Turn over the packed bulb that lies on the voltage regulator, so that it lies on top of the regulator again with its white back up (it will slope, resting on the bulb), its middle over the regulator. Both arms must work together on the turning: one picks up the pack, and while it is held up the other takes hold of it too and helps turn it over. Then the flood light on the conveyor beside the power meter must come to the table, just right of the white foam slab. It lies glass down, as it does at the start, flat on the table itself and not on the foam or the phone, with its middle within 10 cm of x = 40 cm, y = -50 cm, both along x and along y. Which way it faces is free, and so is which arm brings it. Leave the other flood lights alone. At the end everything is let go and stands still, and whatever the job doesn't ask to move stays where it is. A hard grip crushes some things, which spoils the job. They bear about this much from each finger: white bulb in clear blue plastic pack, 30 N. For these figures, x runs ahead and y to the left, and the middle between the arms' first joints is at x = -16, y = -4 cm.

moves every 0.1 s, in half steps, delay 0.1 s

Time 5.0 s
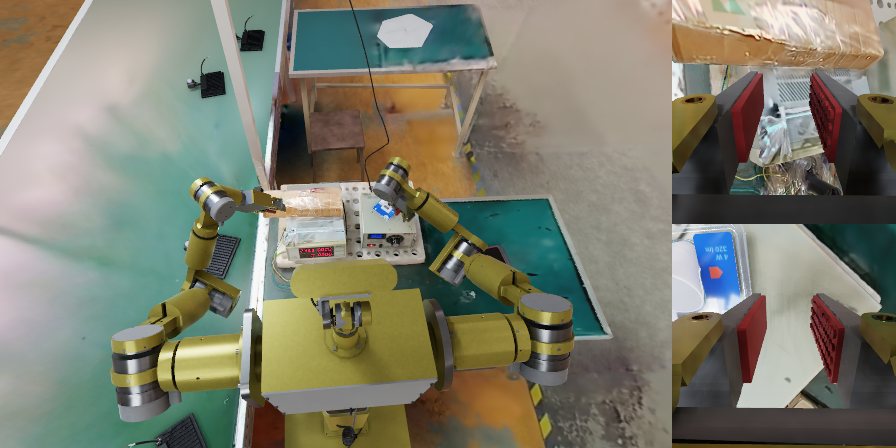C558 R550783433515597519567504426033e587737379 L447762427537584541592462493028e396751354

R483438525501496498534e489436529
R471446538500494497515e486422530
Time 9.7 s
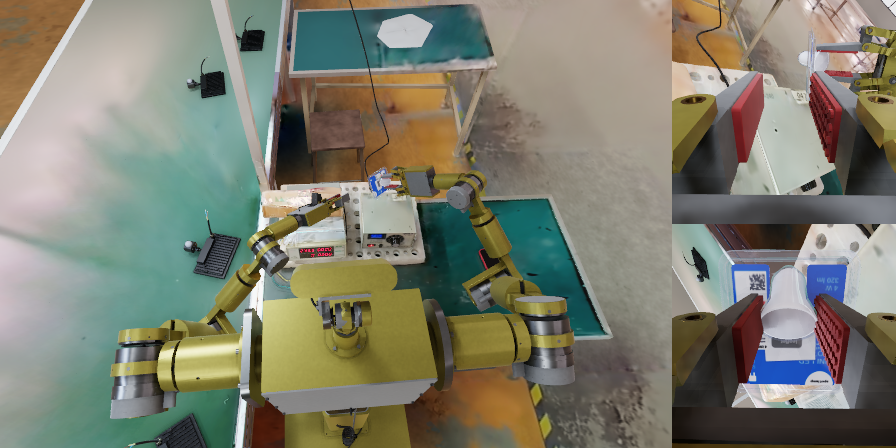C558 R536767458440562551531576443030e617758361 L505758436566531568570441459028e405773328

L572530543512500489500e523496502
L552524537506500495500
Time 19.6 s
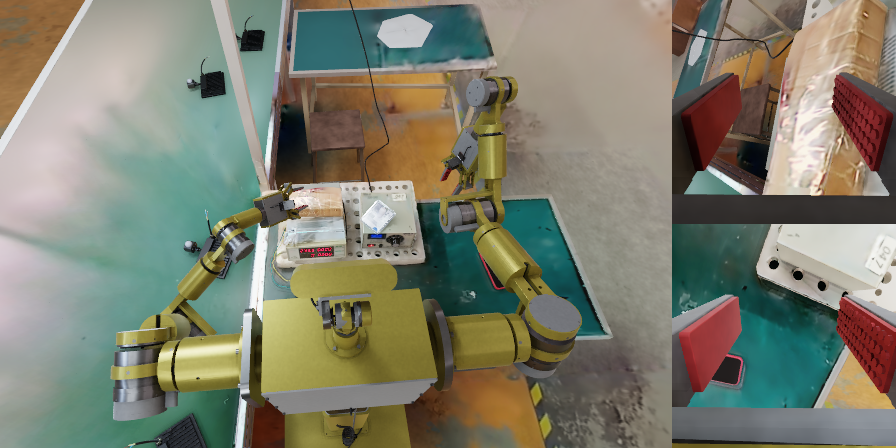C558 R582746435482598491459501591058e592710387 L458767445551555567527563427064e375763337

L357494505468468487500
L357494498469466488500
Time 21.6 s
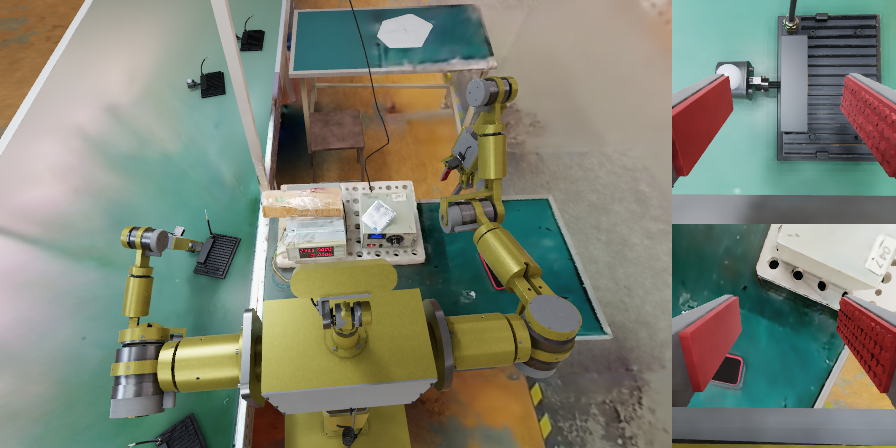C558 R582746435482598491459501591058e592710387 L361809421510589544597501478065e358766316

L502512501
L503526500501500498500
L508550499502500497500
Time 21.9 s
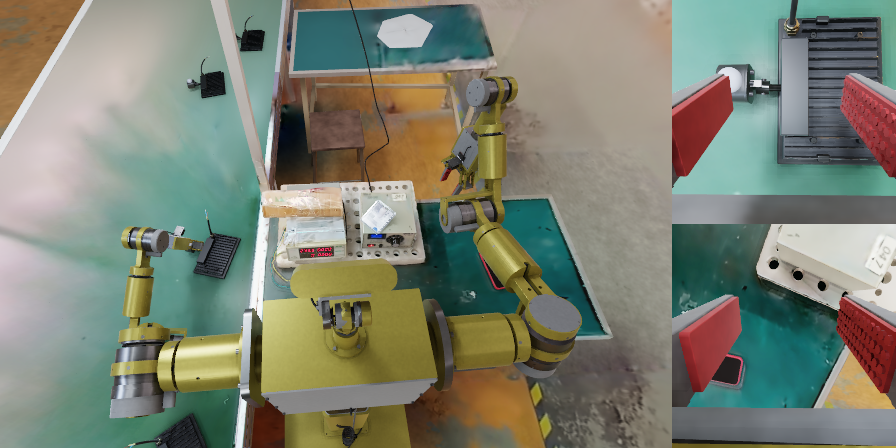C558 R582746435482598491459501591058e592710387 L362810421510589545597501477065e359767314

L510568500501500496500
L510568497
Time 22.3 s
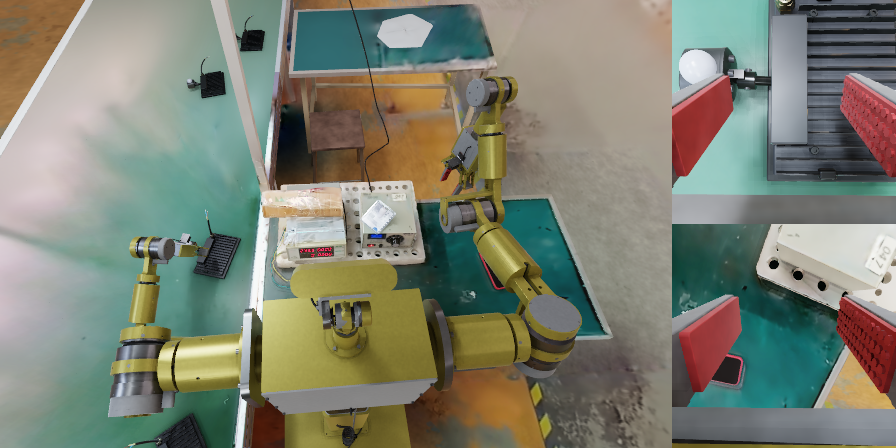C558 R582746435482598491459501591058e592710387 L363823422512588546597499477065e361769310

L502536497
L500522497
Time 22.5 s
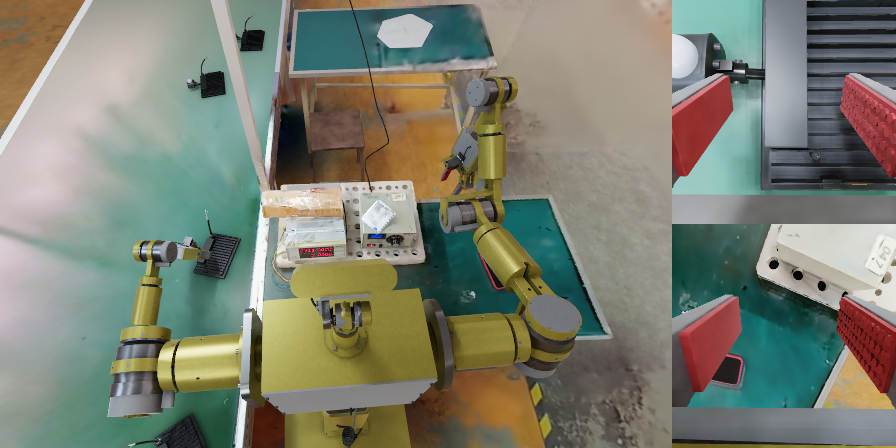C558 R582746435482598491459501591058e592710387 L364828421513588546597498477065e362770309

L500512497
hold
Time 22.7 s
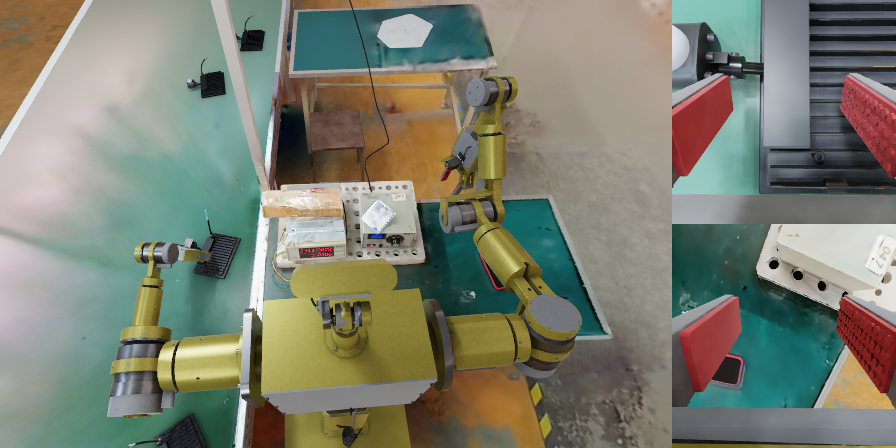C558 R582746435482598491459501591058e592710387 L364829421513588546597498477065e363771309

hold
L500500500500500500460
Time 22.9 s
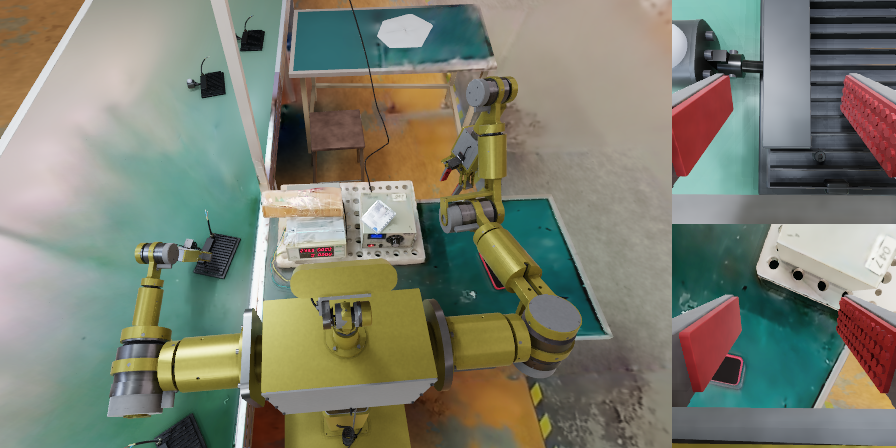C558 R582746435482598491459501591058e592710387 L364830421513588546597498477065e363771308

L500500500500500500460
L502500501500500500460
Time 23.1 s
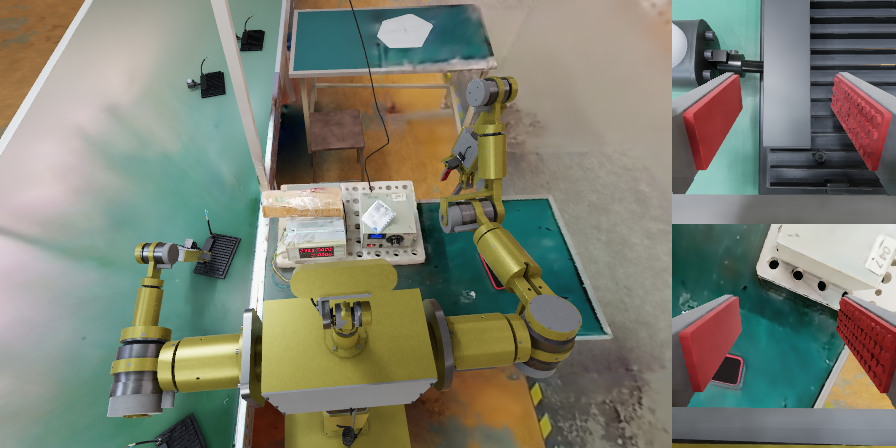C558 R582746435482598491459501591058e592710387 L364830421513588546597498477045e363771308

L500500500500500500466
L500498500500500500471
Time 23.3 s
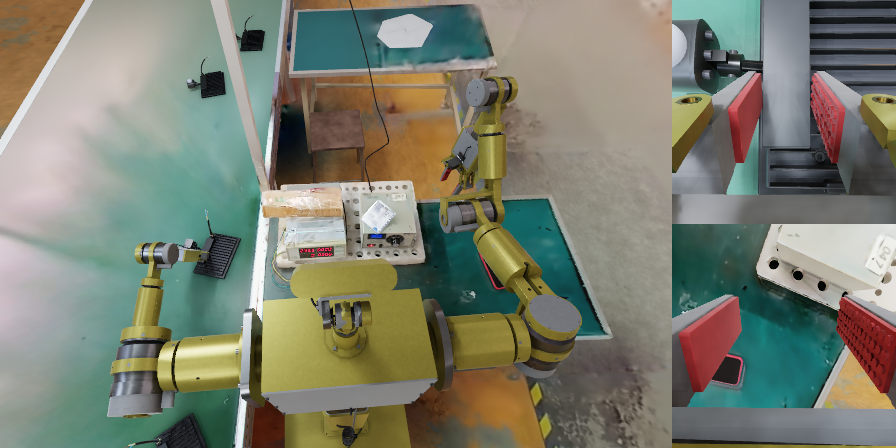C558 R582746435482598491459501591058e592710387 L364830421513588546597498477030e363771308

L500500500500500500471
L500500500500500500471
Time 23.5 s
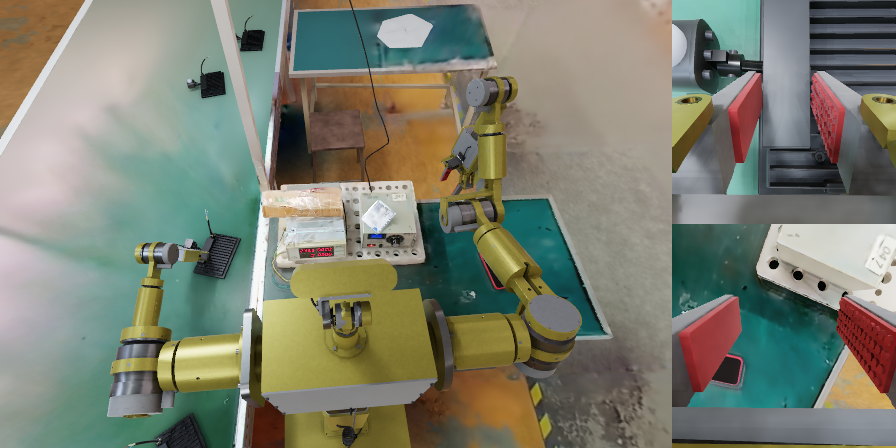C558 R582746435482598491459501591058e592710387 L364830421513588546597498477030e363771308

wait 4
L500480500
L500462500
L500428500
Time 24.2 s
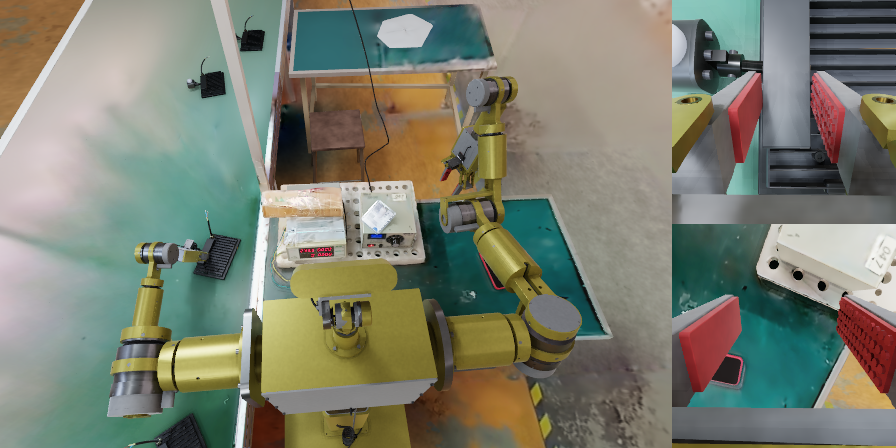C558 R582746435482598491459501591058e592710387 L364828420513589545597497477030e363770309

L499392504
L500378507
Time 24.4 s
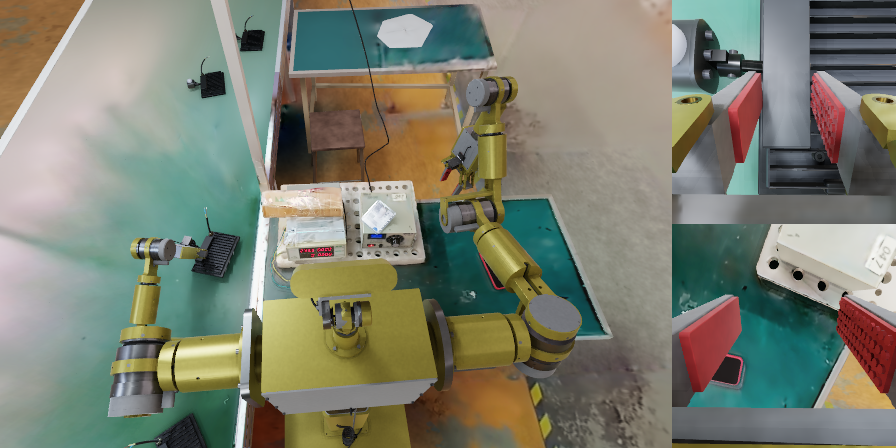C558 R582746435482598491459501591058e592710387 L365819420513589544597497477030e361769312

L501374506
Re516504502 L503372507
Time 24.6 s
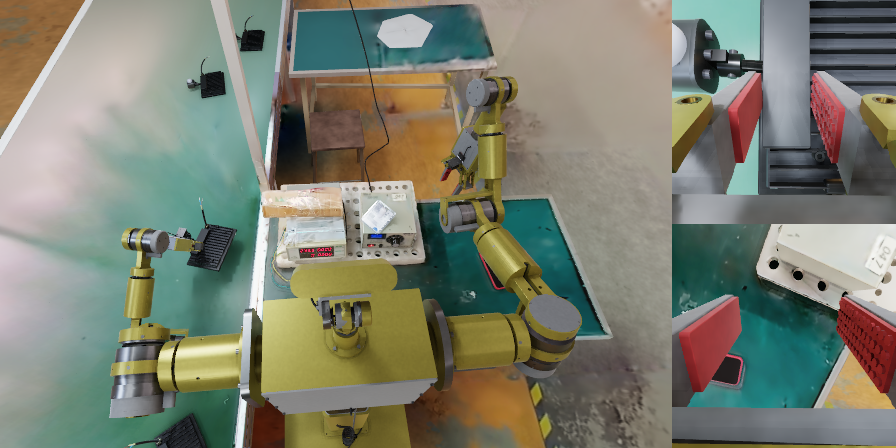C558 R582746435482598491459501591058e592710387 L365806420513589544597497477030e358766317

Re519504501 L504372508
L520378507503502500490e501456572
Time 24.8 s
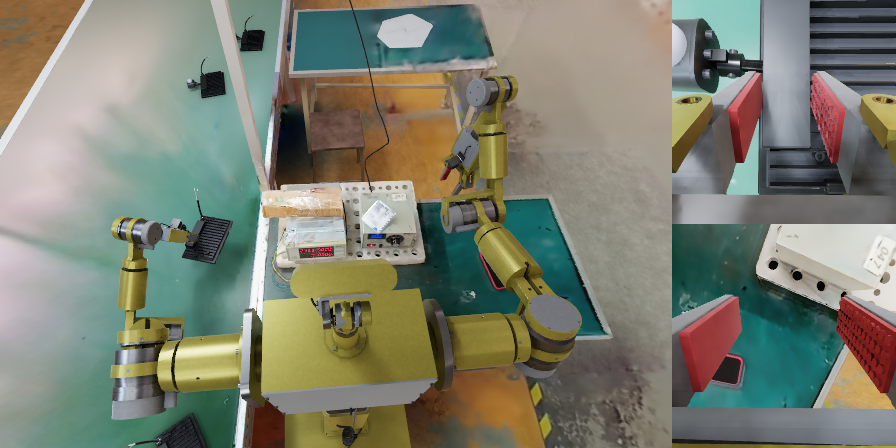C558 R582745435482598492459501591058e593710387 L365793420513589544597497478030e356761323

L533382506502504501490e510454576
L558398504502510501490
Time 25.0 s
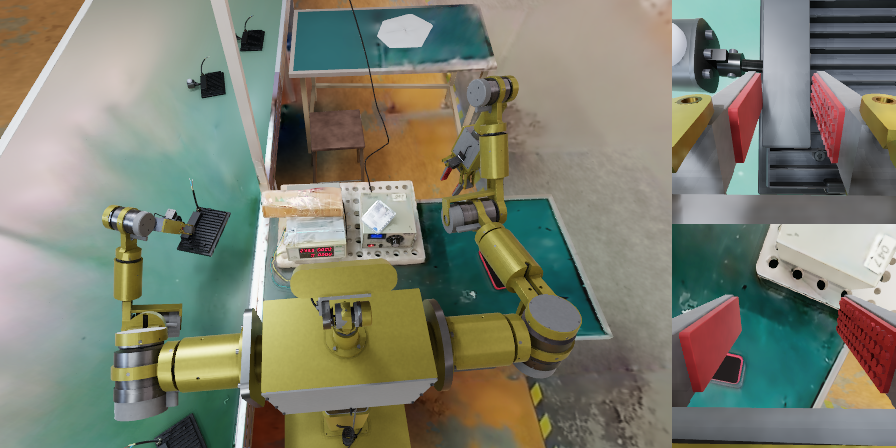C558 R583745435483598492459501591058e594710387 L368777421513589544597498477030e356755333

L578414504500516503490
L598440500498520503490
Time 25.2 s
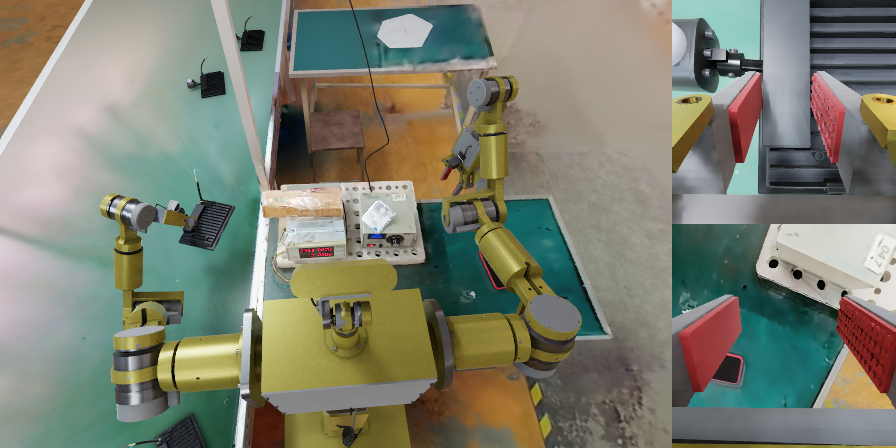C558 R583745435483598492459501591058e594710387 L376767421515589543596498471030e358750340

L612456501499522502490
R488492496e507500500 L620474496499524502490
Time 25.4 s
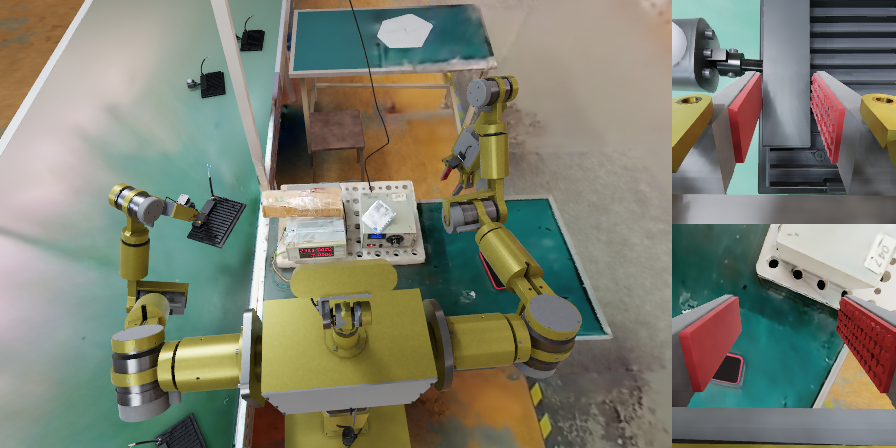C558 R583745435483598492459501591058e594710387 L385764421517590541594499465030e361748345

R477486494e502496501 L624484497499524502490
R459476488 L627492494499524502490e574496537
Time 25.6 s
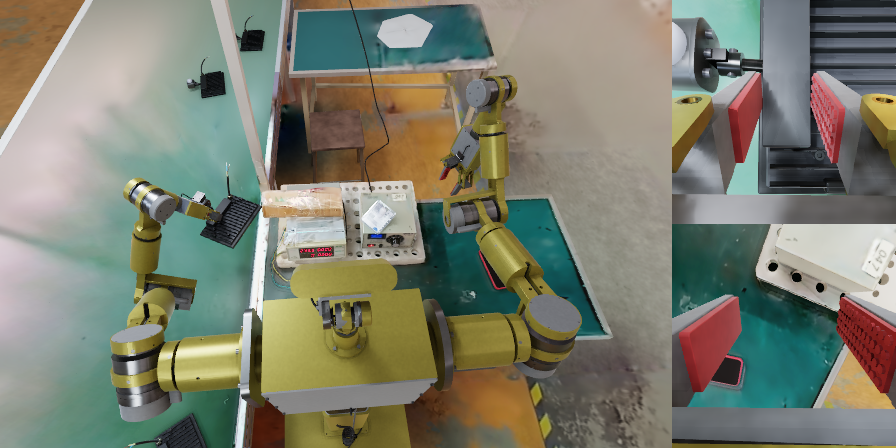C558 R581744434482598492460501591058e594710387 L398761421520590539590499457030e367746350

R439466482 L627496494499524502490e576498534
R426462480 L628496492500524500490
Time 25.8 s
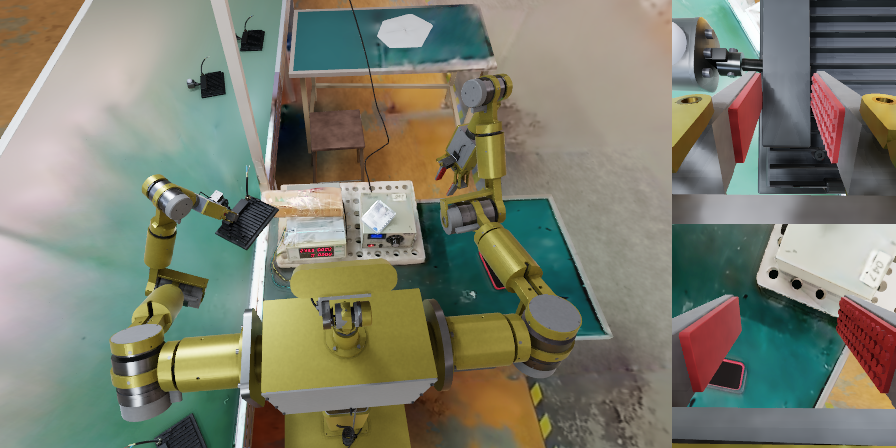C558 R576742433482598491460501592058e591709387 L412761420523590537586499449030e374745354

R420460478 L626498491500524500490
R417464478 L626500491499524502490
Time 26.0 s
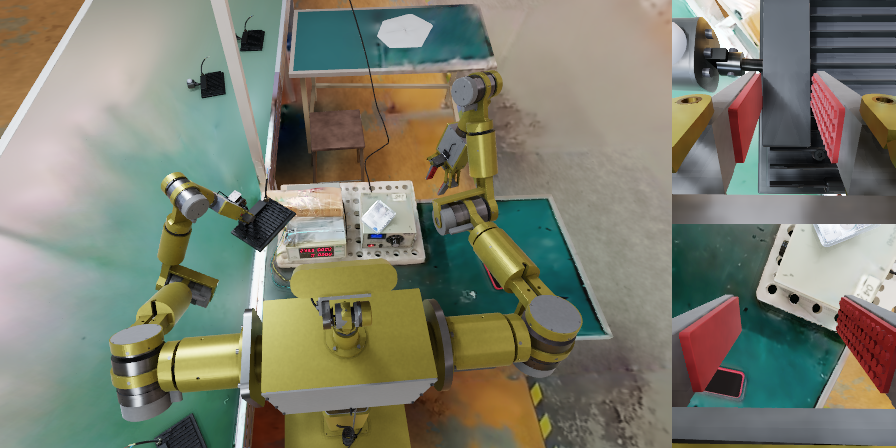C558 R567738430482598491460501591058e585706387 L426761419526590534581499441030e381745357

R416472480e465482495 L626500491499524502490
R417478478e472486495 L625500490500522500490
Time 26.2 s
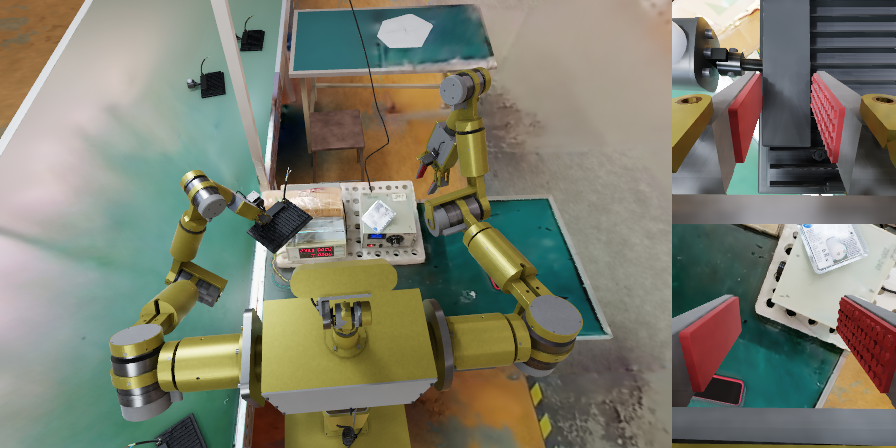C558 R559734428482598491460501592058e580704386 L439761418529591531575499434030e388743359

R417484478 L625502490501522498490
R415488479 L625504490501524498490
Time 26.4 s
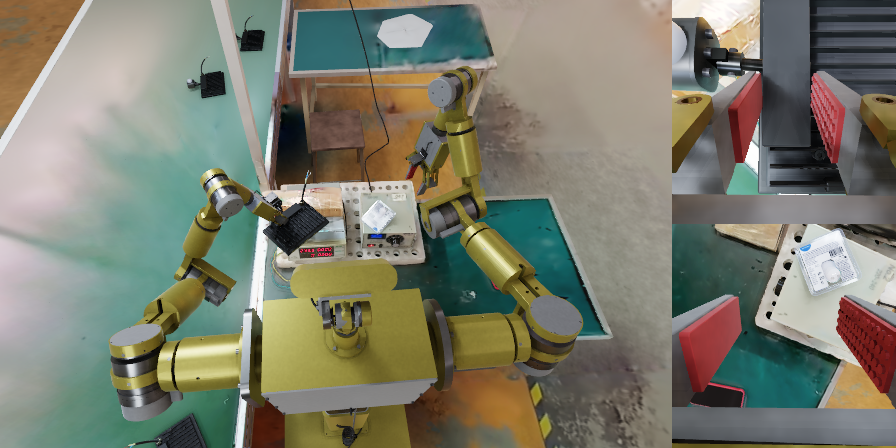C558 R550732426483598491460501592058e576702385 L453761417531590529570499428030e395742361

R415492479 L625504490502524501490
R413496481e471488492 L625502490502524501490e533460523
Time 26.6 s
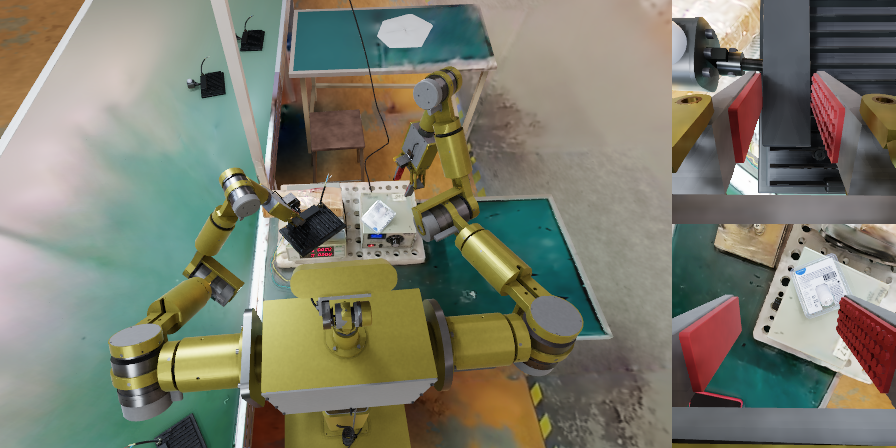C558 R540731424482598491460501591058e571700384 L467761416534590527563499422030e401740363

R412498479e493486500 L623502489501524498490e524452524
R421500481 L612504491500522500490
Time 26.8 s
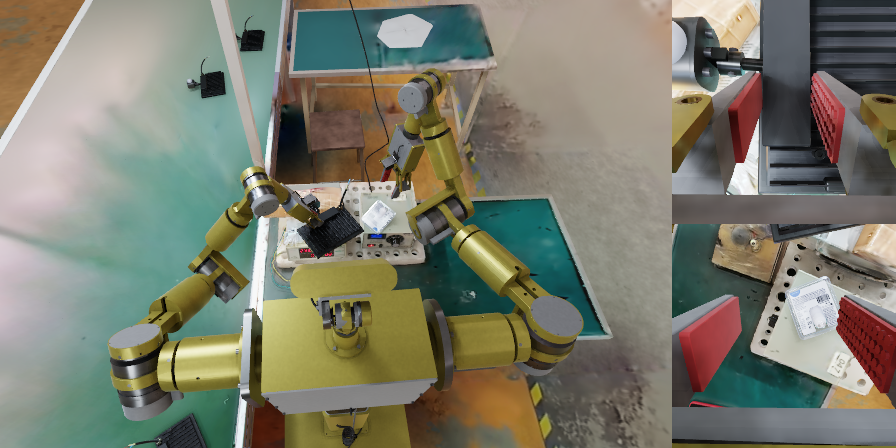C558 R528730421482598491460501592058e568698383 L484762415538590523553500415030e406735365

R425502481 L612504491502520501490
R446500486 L583502493503514500490e524460514
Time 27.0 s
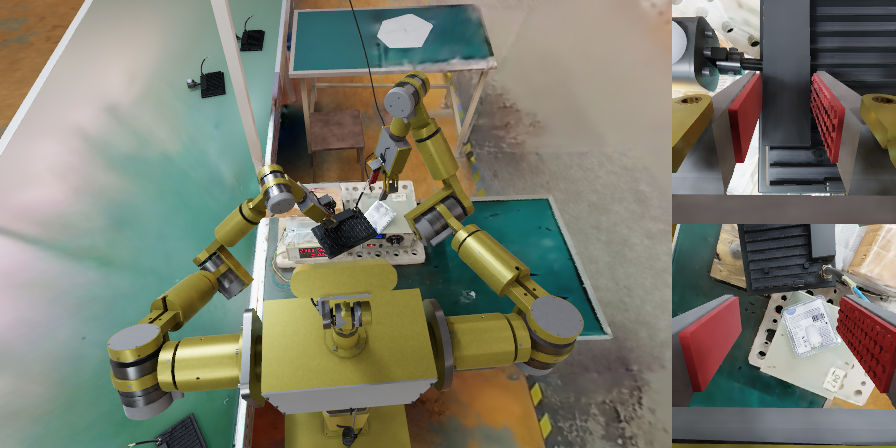C558 R520731419482598491460501592058e567696383 L497762414540589521546500411030e411730367

R467500491 L552502492500510500490e501462516
R483500496 L520502499
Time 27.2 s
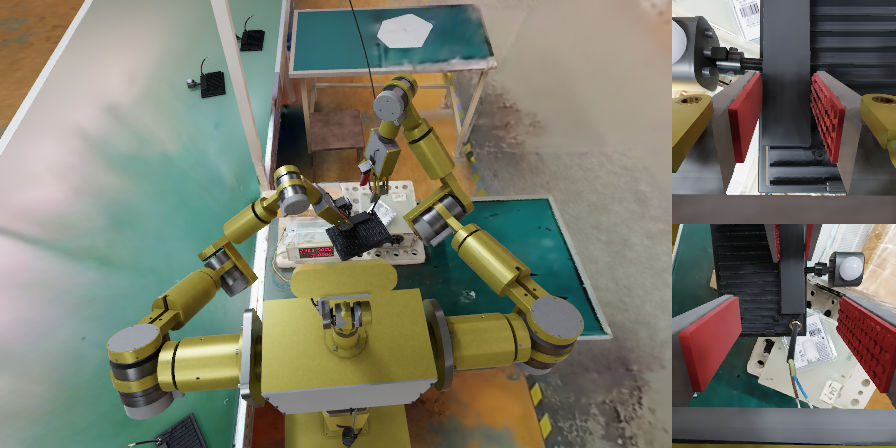C558 R516731419483598491459501591058e567694383 L503762413541589520543500410030e413728368

L504500501
hold
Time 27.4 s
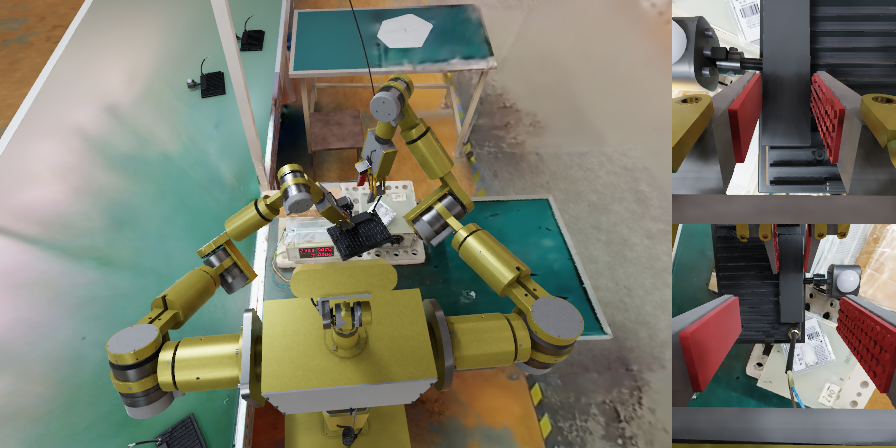C558 R515731418483598491460501591058e567694383 L503763414540590519542501409030e413726368

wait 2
R500514500500498503500
R499528502
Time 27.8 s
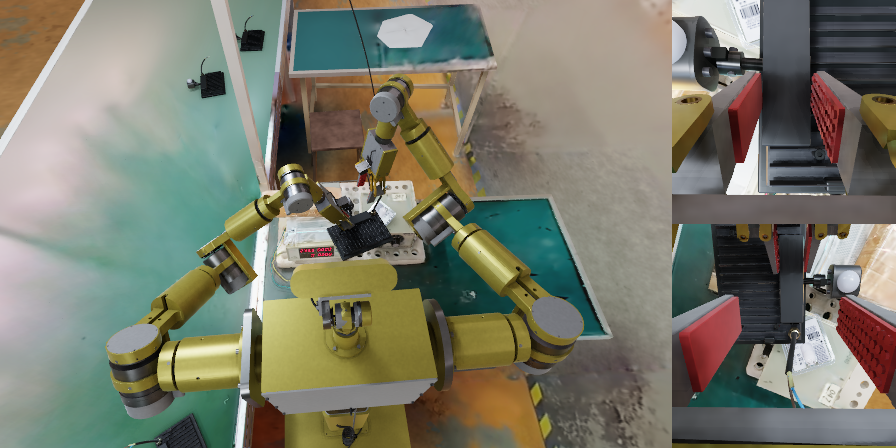C558 R515731419482598492459500591058e567695383 L503763414540590519542501409030e413726368

R496558502
R494580501499500502500e534560511
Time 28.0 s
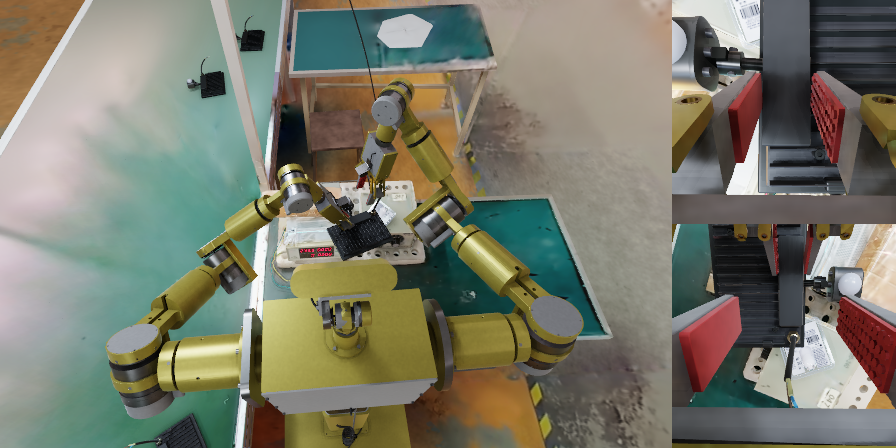C558 R515735418481598492459500591058e568698383 L503763414540590519542501409030e413726368

R494592501498498503500e544564511
R500594503
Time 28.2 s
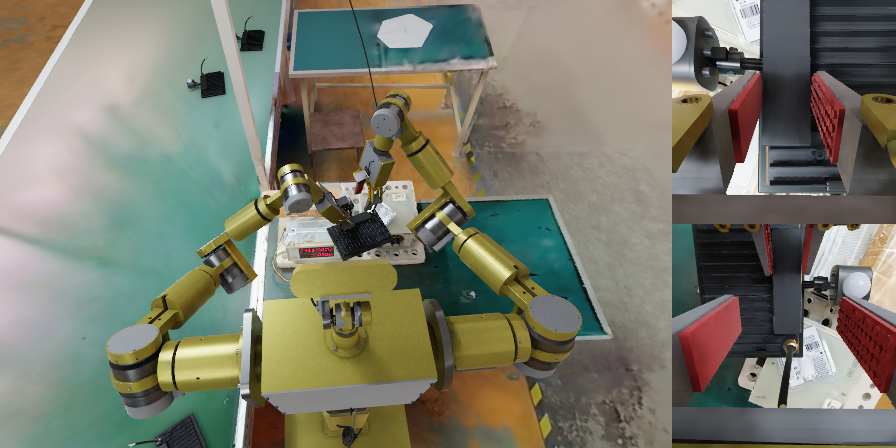C558 R514746419480598491458500591058e572707384 L503763414540590519542501409030e413726368

R500580500
R498562499
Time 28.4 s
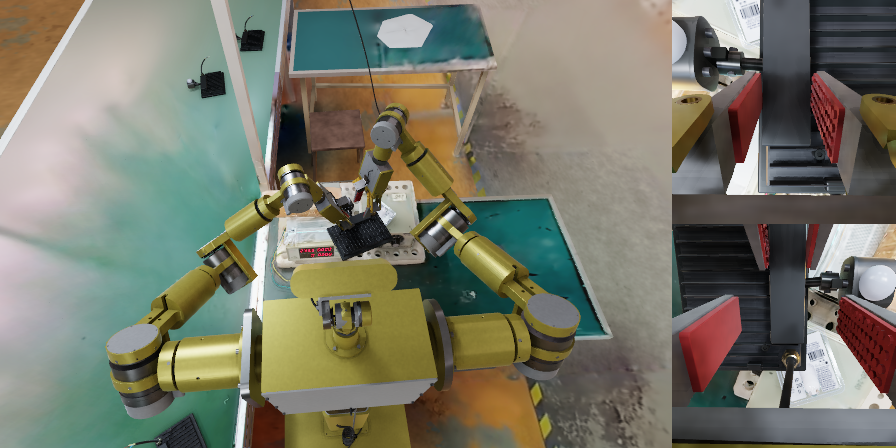C558 R513755419480598491458500591058e574713384 L503763414540590519542501409030e413726368

R498546499e534520507
R501534498e539506510
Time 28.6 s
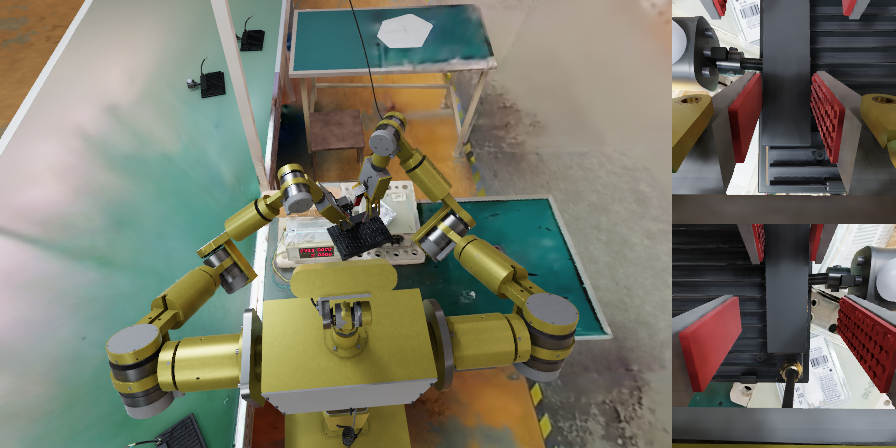C558 R513759419480597491458500591058e575715384 L503763414540590519542501409030e413726368

R507522500
R503512500
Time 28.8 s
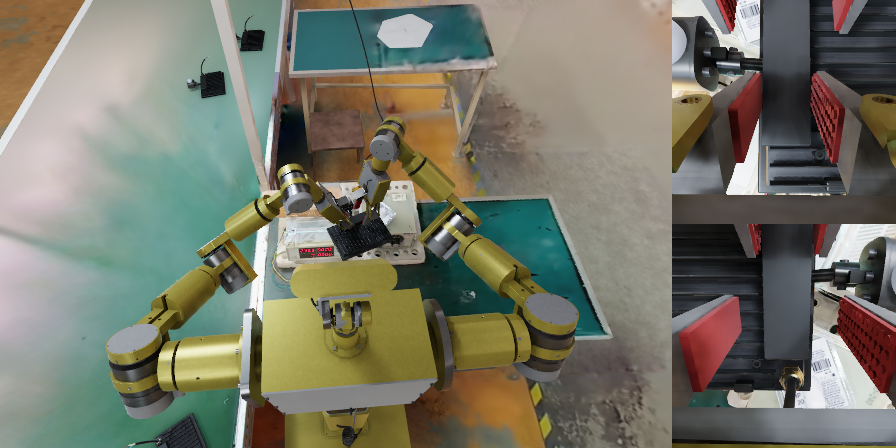C558 R513762419480598491458500591058e578716385 L503763414540590519542501409030e413726368

R500504500
Re515496506
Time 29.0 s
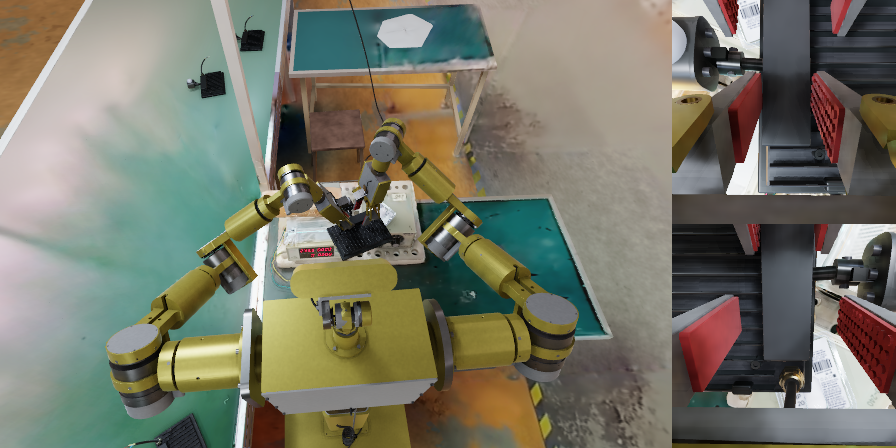C558 R513763419480598491458500591058e579716385 L503763414540590519542501409030e413726368

R500500500502498501460e515496506
R504500501502500501460
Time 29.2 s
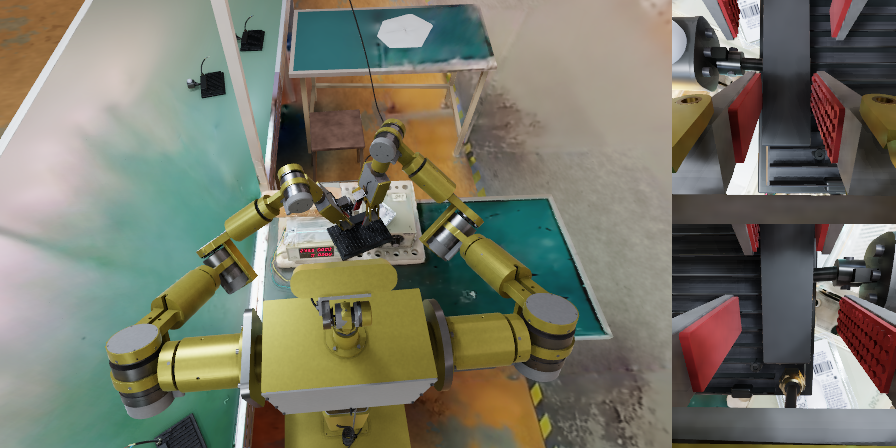C558 R513763419480598491458500591053e580716385 L503763414540590519542501409030e413726368

R503502500500500500460
R500502500500500500472
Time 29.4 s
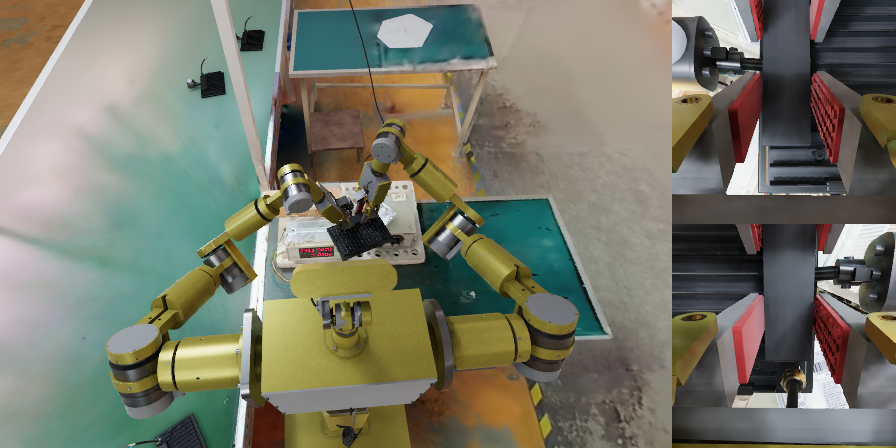C558 R513763419480598491457499591030e580716385 L503763414540590519543500410030e413726368

R500498500500500500472
R500500500500500500472
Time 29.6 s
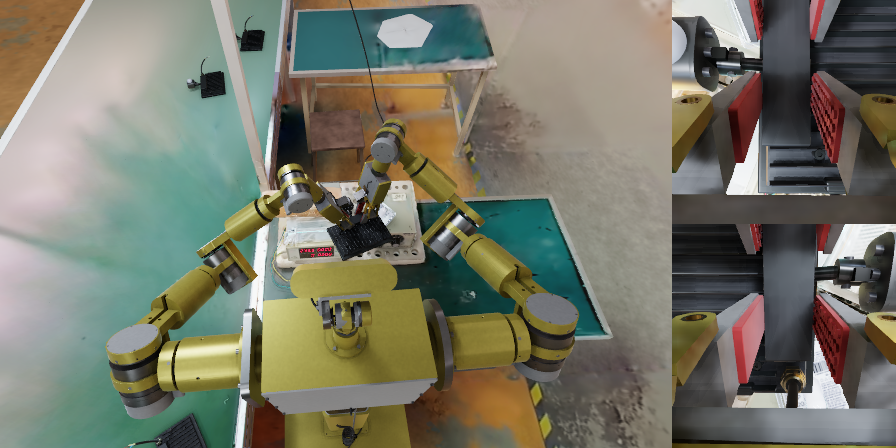C558 R513763419480598491457500590030e580716385 L503763414540590519543500410030e413726368

hold
hold
